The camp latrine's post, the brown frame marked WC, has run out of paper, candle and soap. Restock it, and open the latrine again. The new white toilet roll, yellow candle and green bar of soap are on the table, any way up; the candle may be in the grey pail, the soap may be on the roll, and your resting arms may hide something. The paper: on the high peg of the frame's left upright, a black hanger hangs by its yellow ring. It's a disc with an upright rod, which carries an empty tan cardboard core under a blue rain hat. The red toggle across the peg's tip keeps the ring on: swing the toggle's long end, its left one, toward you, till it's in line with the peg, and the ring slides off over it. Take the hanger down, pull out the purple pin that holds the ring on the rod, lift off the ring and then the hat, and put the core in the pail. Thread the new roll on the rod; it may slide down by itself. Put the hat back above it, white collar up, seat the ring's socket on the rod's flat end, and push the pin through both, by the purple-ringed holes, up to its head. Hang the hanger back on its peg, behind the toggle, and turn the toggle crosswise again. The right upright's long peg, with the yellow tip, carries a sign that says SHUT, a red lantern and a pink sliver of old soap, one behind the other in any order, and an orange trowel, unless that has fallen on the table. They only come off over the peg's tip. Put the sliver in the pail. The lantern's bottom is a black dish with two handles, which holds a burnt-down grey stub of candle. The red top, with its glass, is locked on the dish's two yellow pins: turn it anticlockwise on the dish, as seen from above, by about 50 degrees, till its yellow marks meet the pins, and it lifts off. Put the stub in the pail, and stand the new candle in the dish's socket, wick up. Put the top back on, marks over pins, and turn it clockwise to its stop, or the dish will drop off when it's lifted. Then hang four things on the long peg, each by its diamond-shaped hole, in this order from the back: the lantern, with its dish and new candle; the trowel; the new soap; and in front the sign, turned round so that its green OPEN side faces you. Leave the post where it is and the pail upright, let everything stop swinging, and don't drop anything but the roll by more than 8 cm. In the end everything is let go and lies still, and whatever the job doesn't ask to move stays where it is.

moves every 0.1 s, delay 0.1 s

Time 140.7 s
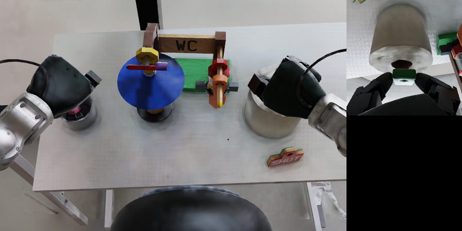C563 R546658345516578561405495532034e574612280 L449652334489598515573498569039e423607270

R482490499485509514490
R481490498484508514490
R480489495484507514490
R480489493484507514490
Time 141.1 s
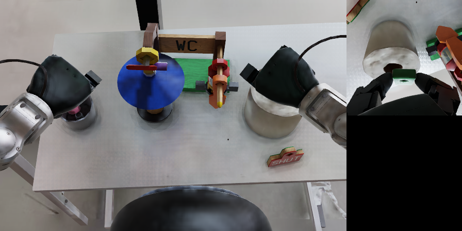C563 R541656344509590544412487545034e574610280 L449652334489598515573498569039e423607270

R481490489484507514490
R483490487484507515490
R485491483484506515490
R488492480484506515490
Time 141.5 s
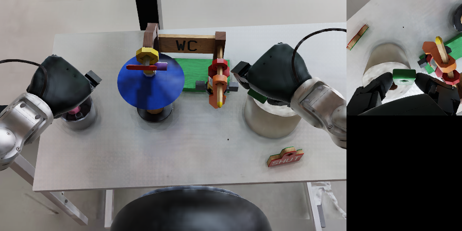C563 R535654340496597524419483556034e574609280 L449652334489598515573498569039e423607270

R489496475483505514490
R490500471483505514490
R491505468482505513490
R491508466482506513490
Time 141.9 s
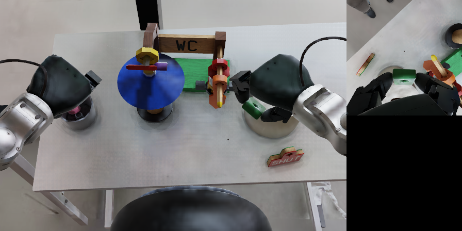C563 R532654330480598504426483565034e576608277 L449652334489598515573498569039e423607270

R490513468483506513490
R490517470484507513490
R488522476485508514490
R488526481485509514490
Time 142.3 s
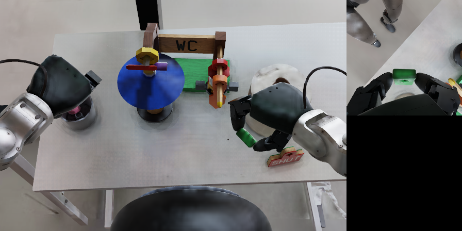C563 R528660319464592485435487574034e577610274 L449652334489598515573498569039e423607270

R483530489486509513490
R480532495487509512490
R486522499492507508490e493524505
R488518504492506506490e491522505
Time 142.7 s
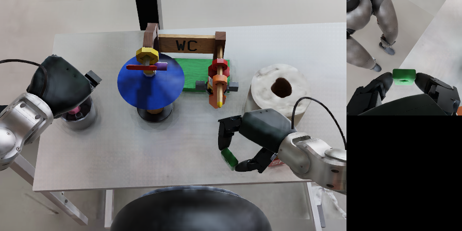C563 R521671314448581474444491583034e575618276 L449652334489598515573498569039e423607270

R485514508493504506490
R483513509493502506490
R489509510494503504490
R491505511494503503490
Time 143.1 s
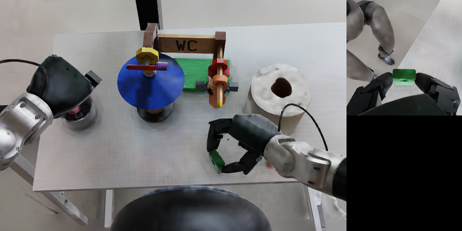C563 R516677316441575470449495586034e571625279 L449652334489598515573498569039e423607270

R492502510494502502490
R493500510496502501490
R494499508
R496502505
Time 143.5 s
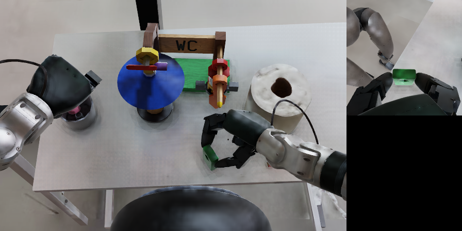C563 R514679319438571466452500588034e568627281 L449652334489598515573498569039e423607270

R498504502
R498505501
R498506500
R499504500
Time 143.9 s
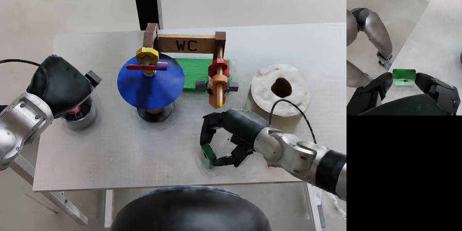C563 R513680320438571467453501588034e567629282 L449652334489598515573498569039e423607270

R499502499
R498500499
R498500499
R498500499
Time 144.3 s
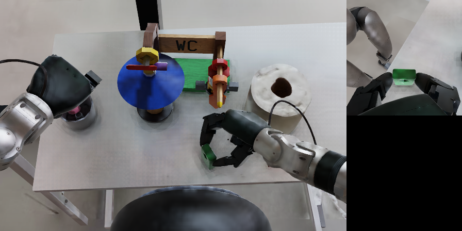C563 R513681320438571467453500588034e567629282 L449652334489598515573498569039e423607270

R499500499
R499499499
R499499499
hold
hold
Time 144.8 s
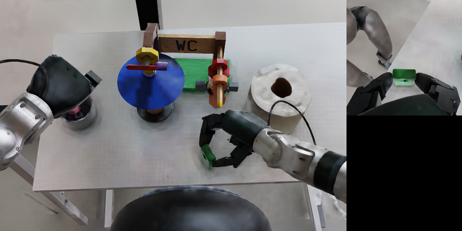C563 R513681320438571466452500588034e567629282 L449652334489598515573498569039e423607270

hold
hold
R501503501499500502490
R501506501499500503490
R501507501500500503490
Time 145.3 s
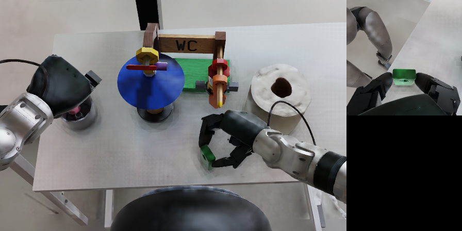C563 R513682320437570466452500588034e566630282 L449652334489598515573498569039e423607270

R500506501500500503490
R499504501
R500504501
R501504500
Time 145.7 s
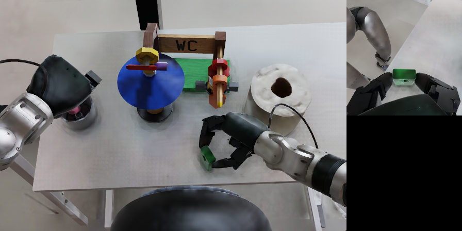C563 R513683320435568466452498588034e566631282 L449652334489598515573498569039e423607270

R501504500
R501504499
R501504499
R501504499499501499525
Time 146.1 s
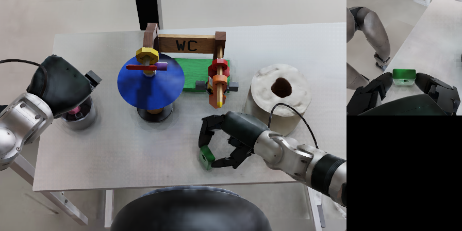C563 R513683321435568466452497588034e565632282 L449652334489598515573498569039e423607270

R501504499499501499525
R502503498499501499521
R500500499500500500513
R499498500500500500509
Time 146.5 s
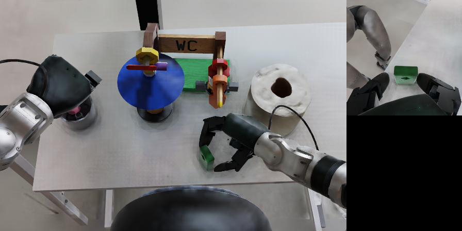C563 R513685320435568466453499588045e565632281 L449652334489598515573498569039e423607270

R500499501500500500507
R499499500500500500506
R500498501500500500505
R500498501500500500505
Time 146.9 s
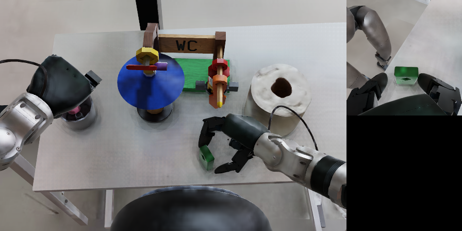C563 R513685320435568466453499588048e565632281 L449652334489598515573498569039e423607270

R500499501501500500505
R500500501500500500505
hold
hold
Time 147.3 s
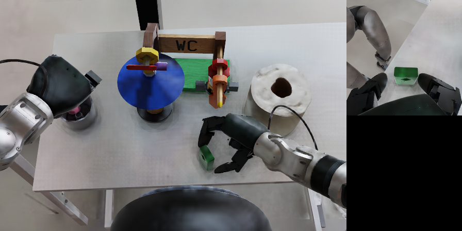C563 R513685320435569466453499588049e565632282 L449652334489598515573498569039e423607270

hold
hold
R499499500504500493500
R498499499507501487500
R498500498510501482500
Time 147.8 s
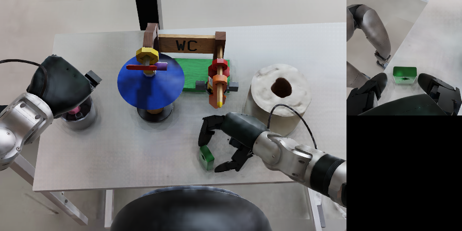C563 R513684321438572468453499588049e565631282 L449652334489598515573498569039e423607270

R500502498510501480500
R501502499511501479500
R500501499511501479500
R499501499511501479500
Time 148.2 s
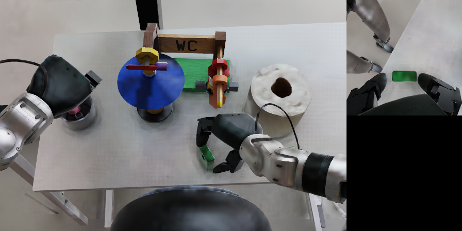C563 R512684320456587478454500589049e564629285 L449652334489598515573498569039e423607270

R500500500511502479500
R501500500511502479500
R502500501512502479500
R503500501510501482500
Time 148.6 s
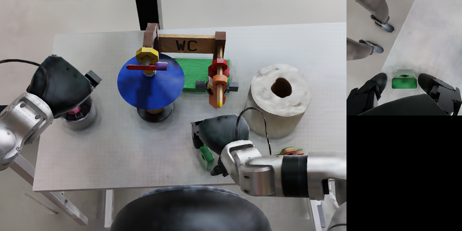C563 R511684320479597488455501589049e558629289 L449652334489598515573498569039e423607270

R503499502509501486500
R503499502508501488500
R501499502507501490500
R501498502505500493500
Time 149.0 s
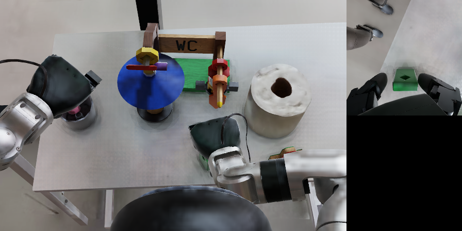C563 R511684319495600496456501590049e552631291 L449652334489598515573498569039e423607270

R502499503504500496500
R501499502
R500499502
hold
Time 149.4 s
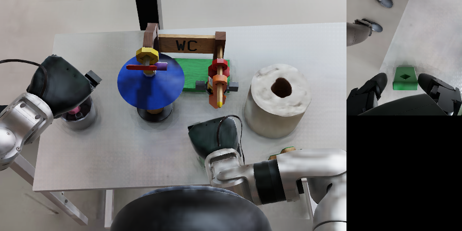C563 R512684320500600498456501590049e550631292 L449652334489598515573498569039e423607270

hold
R499499501501500500460
R499500500500500500460
R500500500500500500460
